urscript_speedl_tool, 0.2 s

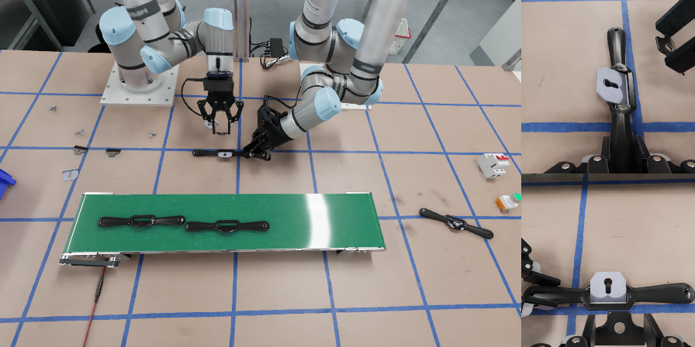R -85 641 523, 1 81 -59, -100 1 -1, 43. L -2 688 478, -67 74 -1, -2 0 100, 24. Camera 706, 5 86 50, 100 -6 0

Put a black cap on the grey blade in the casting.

speedl(in_tool([0.000, 0.002, 0.001, -0.03, -0.01, 0.01]), a=5) # right
rq_move(246) # right
speedl(in_tool([0.000, 0.000, 0.000, 0.00, 0.00, 0.00]), a=5) # left
rq_move(254) # left
